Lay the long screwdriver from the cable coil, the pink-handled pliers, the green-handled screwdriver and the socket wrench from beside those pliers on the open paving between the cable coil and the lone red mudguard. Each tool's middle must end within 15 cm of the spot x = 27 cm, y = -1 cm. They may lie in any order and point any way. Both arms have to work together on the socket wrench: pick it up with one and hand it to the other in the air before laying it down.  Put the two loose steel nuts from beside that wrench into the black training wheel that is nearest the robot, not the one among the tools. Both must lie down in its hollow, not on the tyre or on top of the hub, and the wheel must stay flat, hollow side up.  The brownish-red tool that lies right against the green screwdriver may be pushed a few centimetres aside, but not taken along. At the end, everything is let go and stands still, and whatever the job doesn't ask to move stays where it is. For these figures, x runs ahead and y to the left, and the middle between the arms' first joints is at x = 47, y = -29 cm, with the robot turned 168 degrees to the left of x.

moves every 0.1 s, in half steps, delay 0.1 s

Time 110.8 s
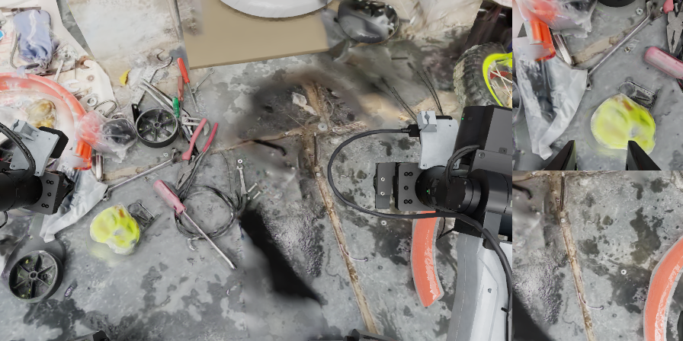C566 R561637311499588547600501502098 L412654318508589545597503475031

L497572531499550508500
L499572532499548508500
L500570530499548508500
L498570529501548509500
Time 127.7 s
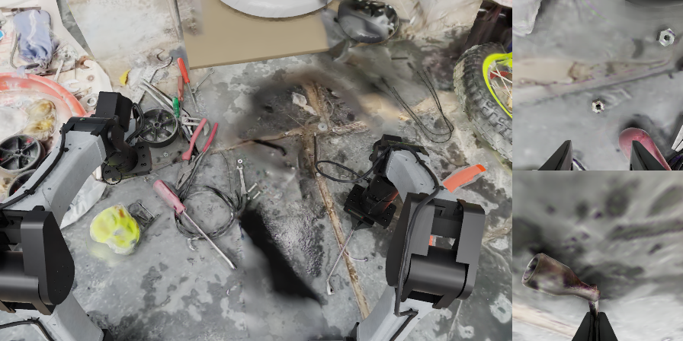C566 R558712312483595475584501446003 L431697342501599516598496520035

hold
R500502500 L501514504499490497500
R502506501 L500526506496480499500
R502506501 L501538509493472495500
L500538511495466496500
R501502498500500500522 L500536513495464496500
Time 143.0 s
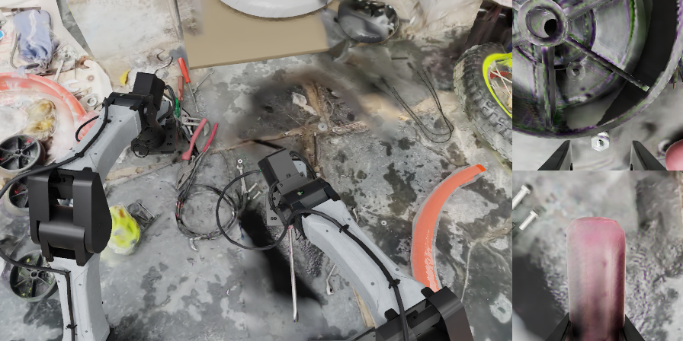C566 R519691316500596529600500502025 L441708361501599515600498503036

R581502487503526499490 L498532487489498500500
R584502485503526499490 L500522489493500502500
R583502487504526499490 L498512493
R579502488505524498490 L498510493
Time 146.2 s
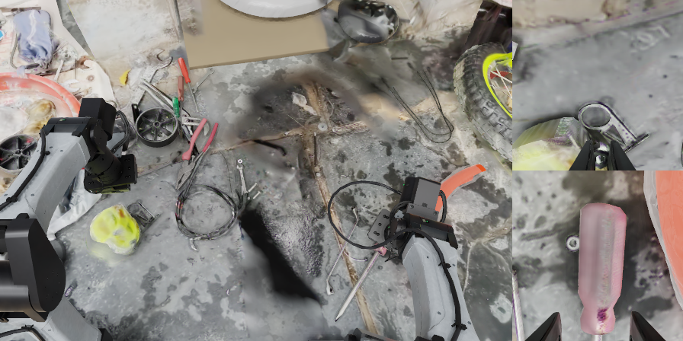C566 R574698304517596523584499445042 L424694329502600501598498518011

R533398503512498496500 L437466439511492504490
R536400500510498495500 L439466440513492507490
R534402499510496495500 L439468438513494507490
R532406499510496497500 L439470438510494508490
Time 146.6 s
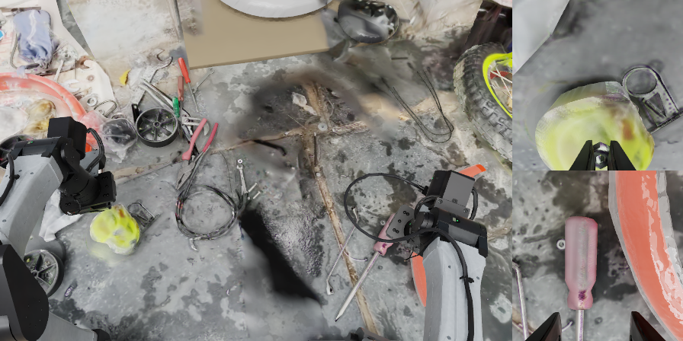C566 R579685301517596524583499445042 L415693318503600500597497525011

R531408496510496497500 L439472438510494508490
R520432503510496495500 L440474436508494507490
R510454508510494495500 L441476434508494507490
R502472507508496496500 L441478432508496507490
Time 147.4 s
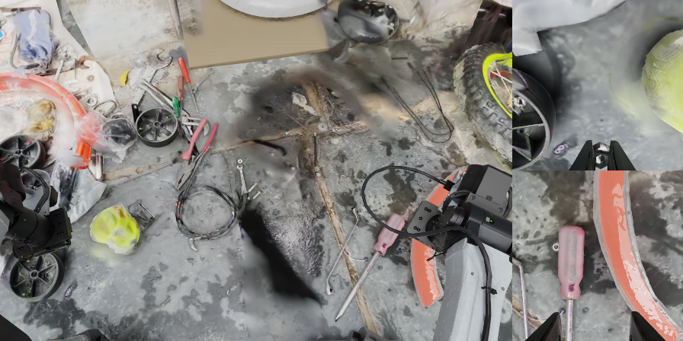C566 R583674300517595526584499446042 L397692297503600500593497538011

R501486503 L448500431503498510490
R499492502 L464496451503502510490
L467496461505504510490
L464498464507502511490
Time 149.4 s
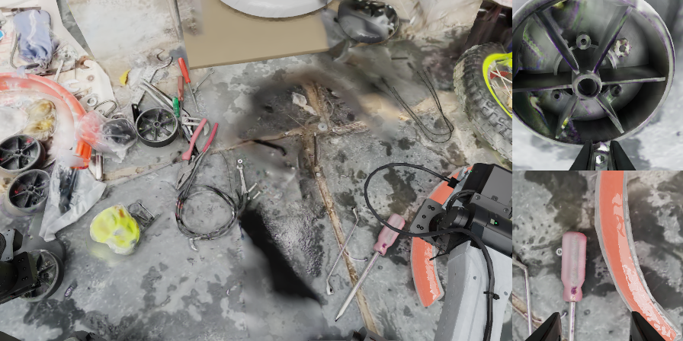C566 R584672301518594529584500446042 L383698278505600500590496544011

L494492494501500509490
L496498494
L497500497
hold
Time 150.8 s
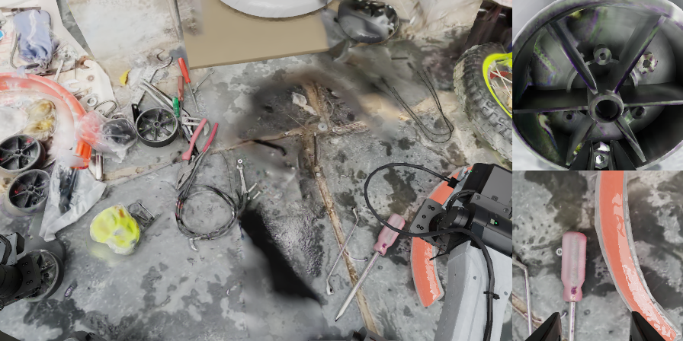C566 R584672301518594529584500446042 L381704277499600502590500544011

L503508499
L503508499497500497514
L503508499497500497507
L503506499
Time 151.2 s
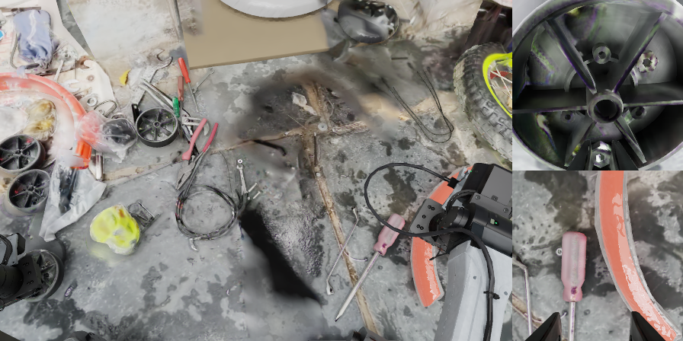C566 R584672301518594528584500446042 L381704277499600501590500544017

L502504501
hold
hold
hold
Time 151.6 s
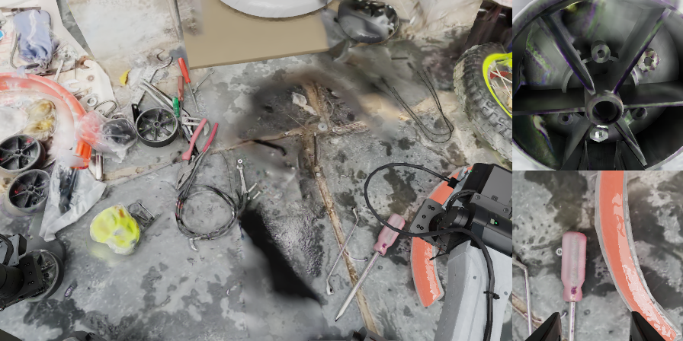C566 R584672301518594528584500446042 L381705277500600500590499544018

L499476502
L500452500
L499426510503502503500
L493406525508504507500
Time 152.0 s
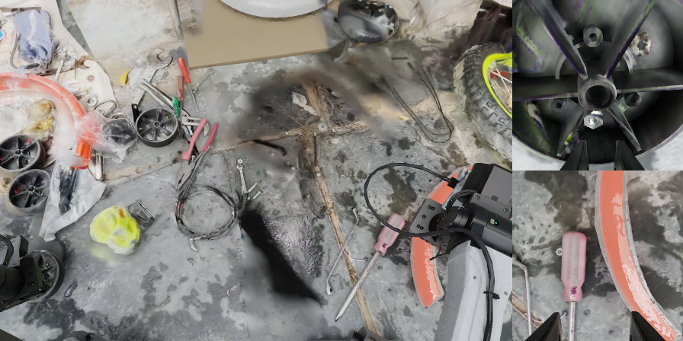C566 R584672301518594528584500446042 L383703275504600497590497544018

L505416544511506510500
L523434559512510508500
L540458567513512507510
L547470570513510507510
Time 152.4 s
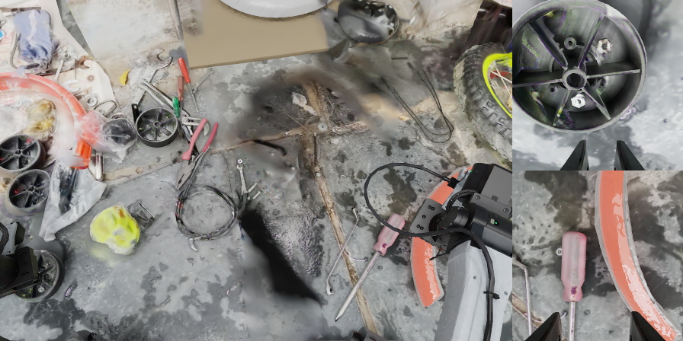C566 R584672301518594528584500446042 L386693281502600498592498538020

L549474571511508504505
L551476571511508504500
L550476575514508503500
L553482576512508502500
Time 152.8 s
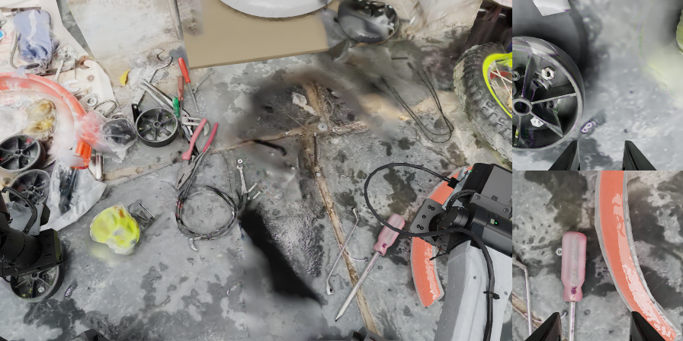C566 R584672301518594528584500446042 L396692290501600500596499528027

L553484576511506500500
L555484577511508500500
L555484577511508500500
L555484577511508498500
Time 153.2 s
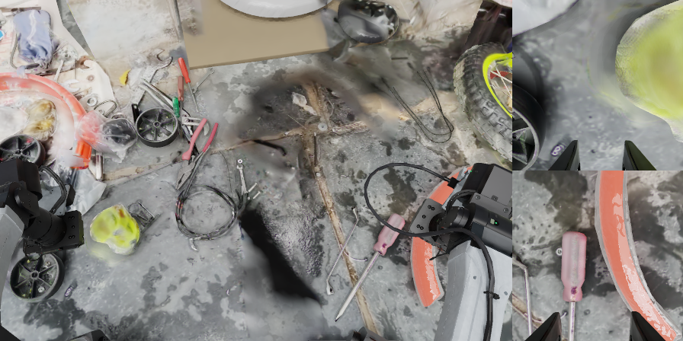C566 R584672301518594528584500446042 L405691300500600502598500520027

L556484575511508498500
L558484576511508498500
L560484577511510498500
L562484577511510498500
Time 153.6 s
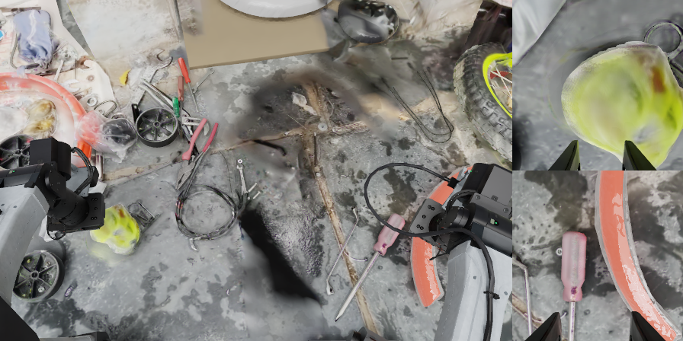C566 R584672301518594528584500446042 L414691311500600505599500512027

L560484577510510497500
L562484577510512497500
L562486575510512497500
L563486573510512497500
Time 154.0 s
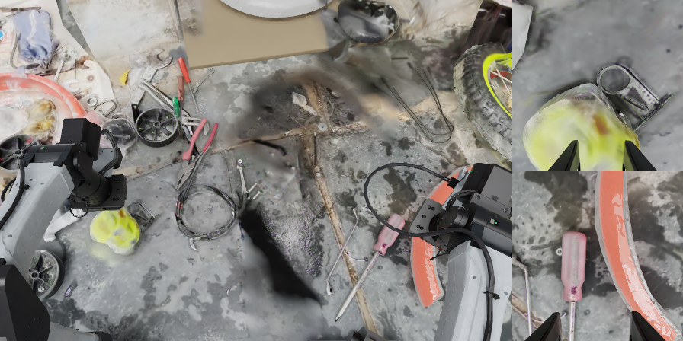C566 R584672301518594528584500446042 L423691321500600507600499503027

L563484573511512498500
L562484575511512498500
L563484573510514497500
L565486574510514497500
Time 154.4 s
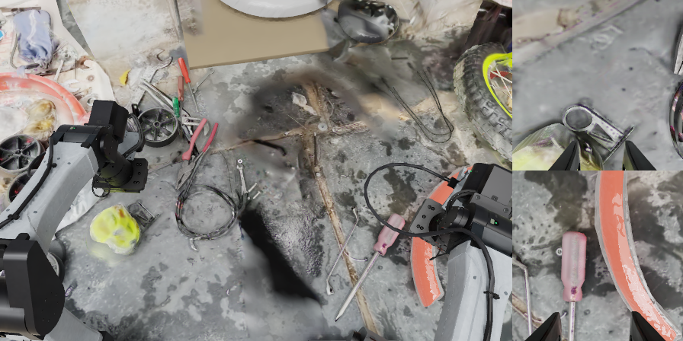C566 R584672301518594528584500446042 L433691332501599510600499494027

L564488570507514498500
L565488568507514498500
L565488568507514498500
L562488565507514498500
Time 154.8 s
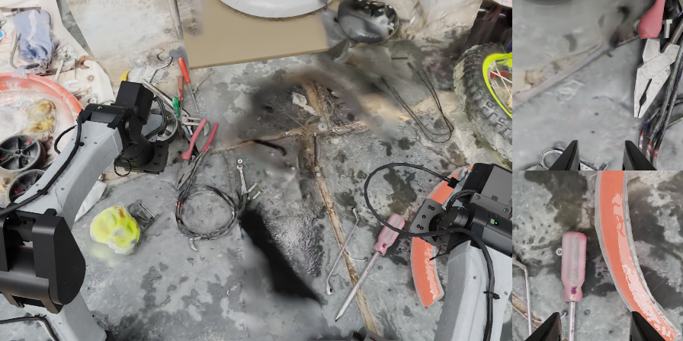C566 R584672301518594528584500446042 L441691342503599513599499487027

L543488545504510499500
L539494539504510499500
L535498538504510499500
L537502539504512499500
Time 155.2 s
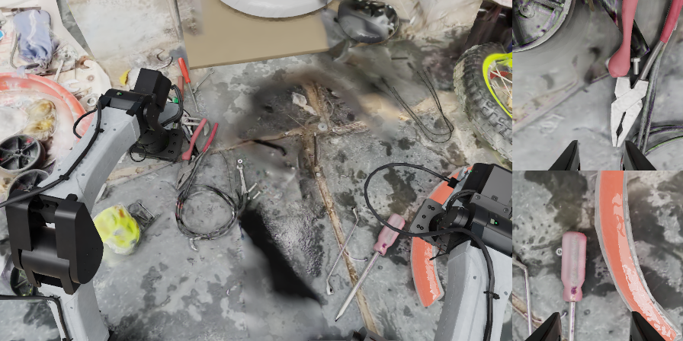C566 R584672301518594528584500446042 L448691350504599514598499482027

L532502529504510499500
L524504521504508499500
L519504517504506499500
L519506519504506499500
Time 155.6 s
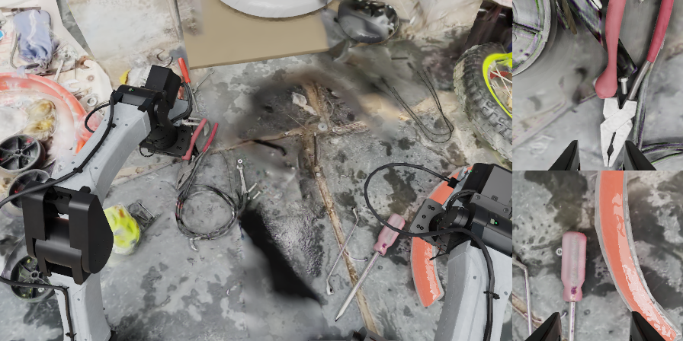C566 R584672301518594528584500446042 L452694354504599515598499478027

L517506517504506499500
L519506517504506499500
L517506517504506499500
L515506516504506499500
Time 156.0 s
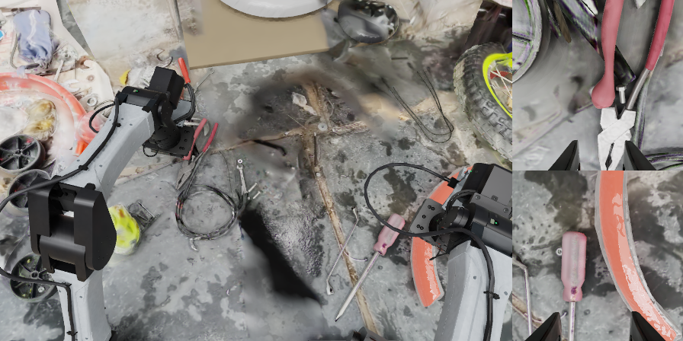C566 R584672301518594528584500446042 L453696355504599515597499477027

L514502515504504499500
L513496511
L511494510
L511494510
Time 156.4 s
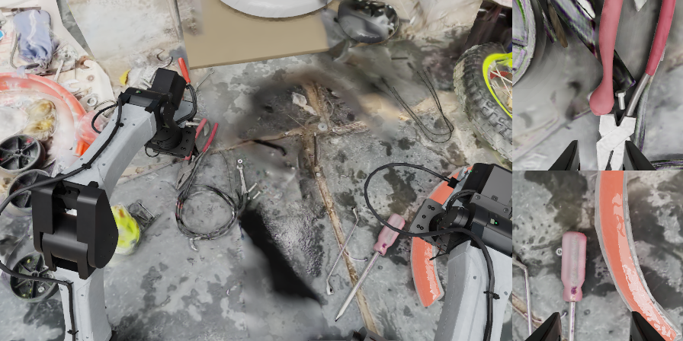C566 R584672301518594528584500446042 L454697356504599515597499477027

L511494510
L511494510
L509494510
L506494506
L502496505
hold
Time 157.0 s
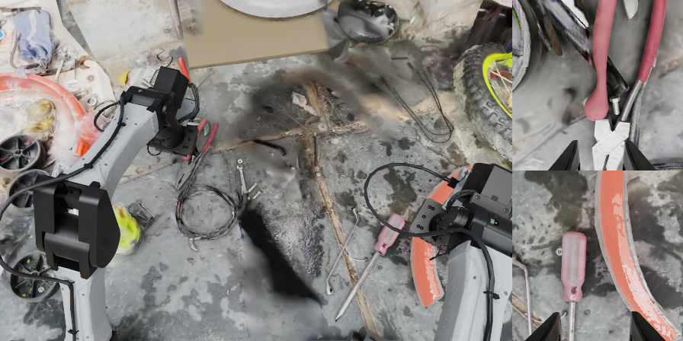C566 R584672301518594528584500446042 L455697357505599516597499475027

hold
hold
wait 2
L503514510
L506528519
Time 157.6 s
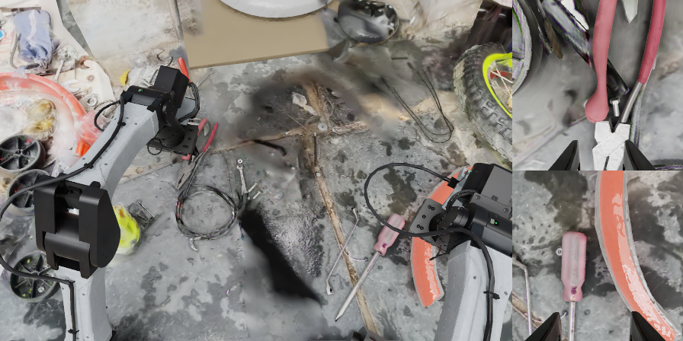C566 R584672301518594528584500446042 L455697357505598517597499475027

L508540526
L508544526
L507546522
L505548517
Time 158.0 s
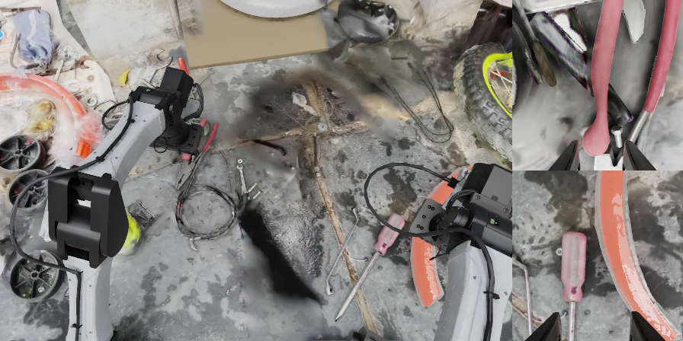C566 R584672301518594528584500446042 L456703361505599516597500475027

L503540510
L499534502
L499522497
L498514493
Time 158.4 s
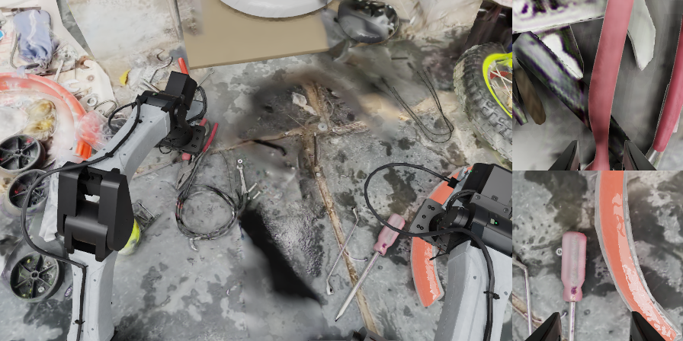C566 R584672301518594528584500446042 L457709364505598518597500475027

L496510492
L497510490
L497510490
L497510490
L497510490496500501473
L497510490496500501473
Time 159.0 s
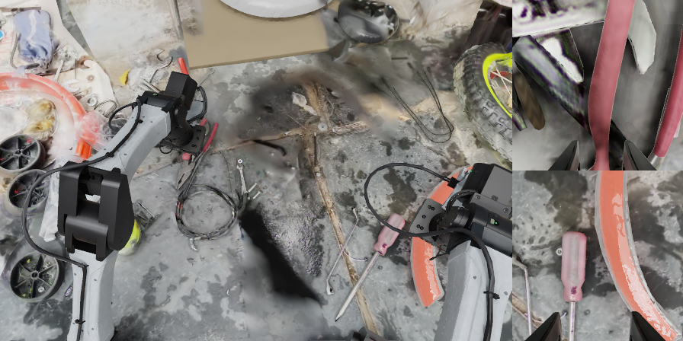C566 R584672301518594528584500446042 L457709365505598518597500475027

L499508491498500499488
L499508491496500499488
L499508491496500499488
L499486491
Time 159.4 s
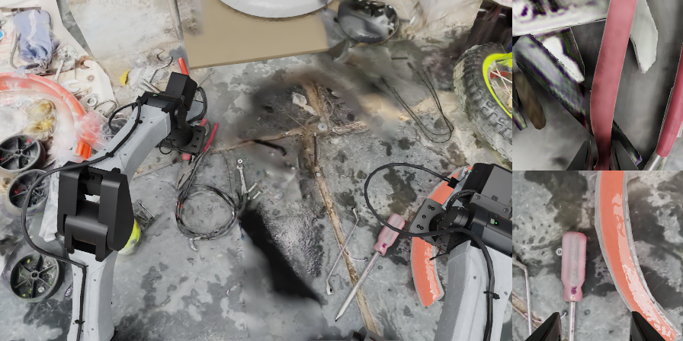C566 R584672301518594528584500446042 L457710365505598518597500475013

L499464491
L505438491
L513414492
L537404496510502497490
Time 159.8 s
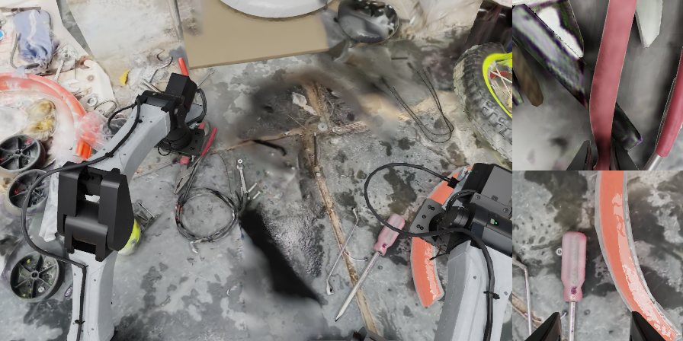C566 R584672301518594528584500446042 L456709360503599511597500475013

L559398502519504494490
L555400513522502493490
L556402509522500491490
L550404507523498489490
